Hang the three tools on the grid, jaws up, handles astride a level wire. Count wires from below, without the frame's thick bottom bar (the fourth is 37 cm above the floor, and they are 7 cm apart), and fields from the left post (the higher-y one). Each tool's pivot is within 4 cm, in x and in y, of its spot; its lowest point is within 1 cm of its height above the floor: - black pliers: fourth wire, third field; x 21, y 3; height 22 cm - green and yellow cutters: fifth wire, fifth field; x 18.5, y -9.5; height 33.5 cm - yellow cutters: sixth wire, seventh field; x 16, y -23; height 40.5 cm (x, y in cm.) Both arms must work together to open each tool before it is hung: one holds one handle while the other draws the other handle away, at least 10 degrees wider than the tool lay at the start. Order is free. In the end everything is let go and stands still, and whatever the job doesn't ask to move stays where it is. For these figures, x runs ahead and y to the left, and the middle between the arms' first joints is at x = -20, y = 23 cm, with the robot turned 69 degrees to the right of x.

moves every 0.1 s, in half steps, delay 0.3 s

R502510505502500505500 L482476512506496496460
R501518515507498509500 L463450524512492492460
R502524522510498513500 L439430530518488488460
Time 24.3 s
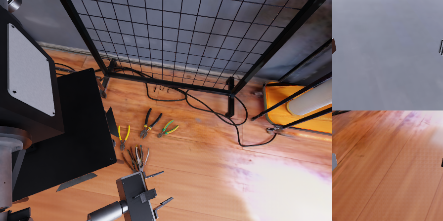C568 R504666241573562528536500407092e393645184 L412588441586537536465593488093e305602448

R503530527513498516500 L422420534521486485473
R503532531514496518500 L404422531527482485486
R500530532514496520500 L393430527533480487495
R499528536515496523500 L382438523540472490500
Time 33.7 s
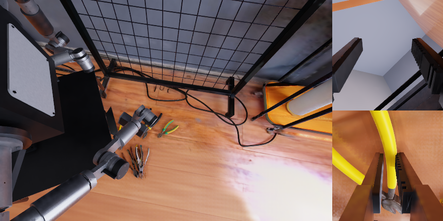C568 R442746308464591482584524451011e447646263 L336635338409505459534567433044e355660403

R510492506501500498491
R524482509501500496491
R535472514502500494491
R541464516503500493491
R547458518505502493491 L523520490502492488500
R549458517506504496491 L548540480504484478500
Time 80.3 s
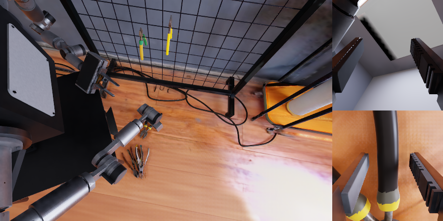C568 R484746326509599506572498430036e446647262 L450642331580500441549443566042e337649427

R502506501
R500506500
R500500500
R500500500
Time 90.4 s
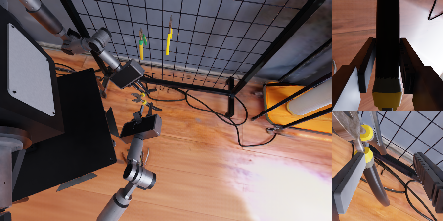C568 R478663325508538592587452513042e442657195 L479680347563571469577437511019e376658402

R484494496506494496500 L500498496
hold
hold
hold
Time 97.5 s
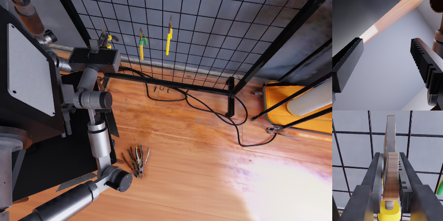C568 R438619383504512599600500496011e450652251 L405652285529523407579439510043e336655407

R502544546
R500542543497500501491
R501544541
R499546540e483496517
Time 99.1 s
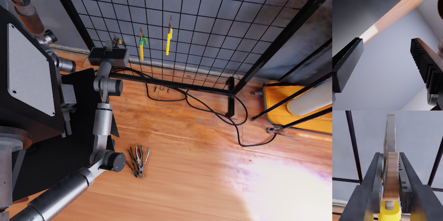C568 R439648408504522597600499496011e444647263 L405652285529523407579439510043e336655407

R499504502
R499506502
R499508502
R501508503
R501508503
R499508502e484504498
R499508502e481506499
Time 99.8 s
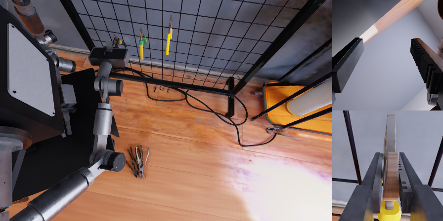C568 R439648409504522598600499496011e443647263 L405652285529523407579439510043e336655407

R497508501
R499508502
R499508502
R500500500
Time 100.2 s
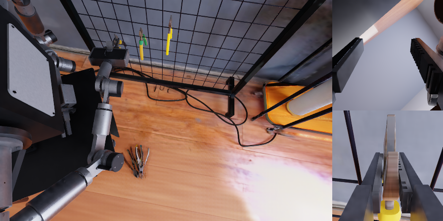C568 R439649409504521598600499496011e441647264 L405652285529523407579439510043e336655407

R500500500
hold
R501502498
R501502496
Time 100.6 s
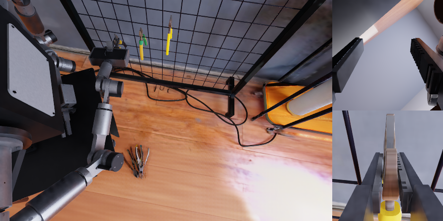C568 R439649410504521598600500496011e441647264 L405652285529523407579439510043e336655407

hold
R500502500492500499491
R500504504485500501490
R500502506476500501490
R500502506468500500491
R499504504471498502491
R499504504476498501491
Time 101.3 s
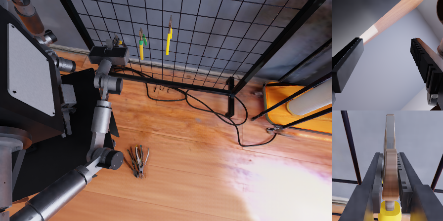C568 R439649410504528596600500496011e441645267 L405652285529523407579439510043e336655407

R499502502487500501516
R500500500496500499516
R500502500500500500510
hold
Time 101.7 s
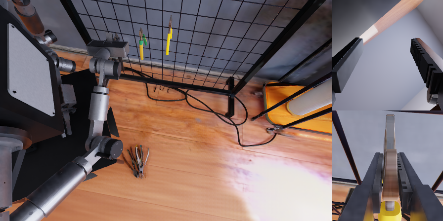C568 R439650411503546589600500497013e441638275 L405652285529523407579439510043e336655407

hold
hold
R501494487
R499486474
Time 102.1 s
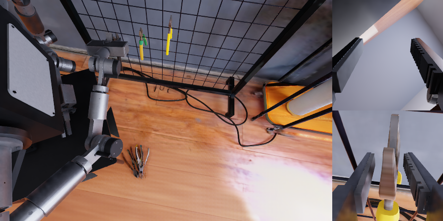C568 R438650411503547588600500497025e441637275 L405652285529523407579439510043e336655407

R500478457
R500472444
R501468432
R500464423
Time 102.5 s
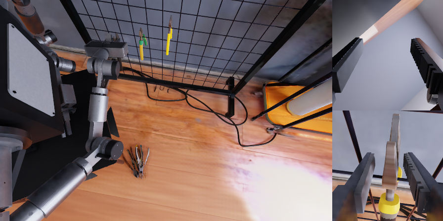C568 R438648407502547588600500498025e442639273 L405652285529523407579439510043e336655407

R500466429
R499468442
R501480458
R502488473
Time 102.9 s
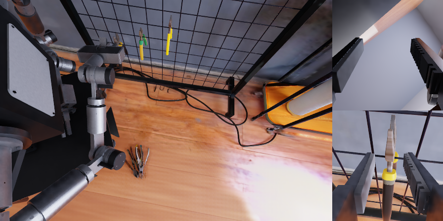C568 R437640393502547588600500498025e443644267 L405652285529523407579439510043e336655407

R500494489
hold
hold
hold
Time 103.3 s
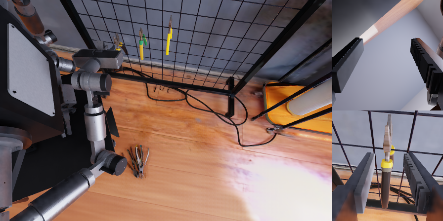C568 R438636385503547588600499497025e445646264 L405652285529523407579439510043e336655407

hold
hold
hold
hold
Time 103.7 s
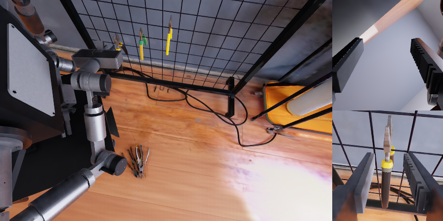C568 R438636385503547588600499497025e445646264 L405652285529523407579439510043e336655407

hold
hold
hold
hold
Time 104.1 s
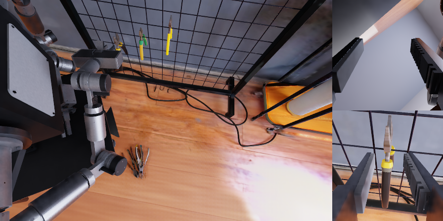C568 R438636385503547588600499497025e445646264 L405652285529523407579439510043e336655407

hold
hold
hold
hold
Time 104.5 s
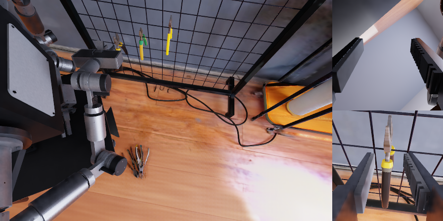C568 R438636385503547588600499497025e445646264 L405652285529523407579439510043e336655407

done
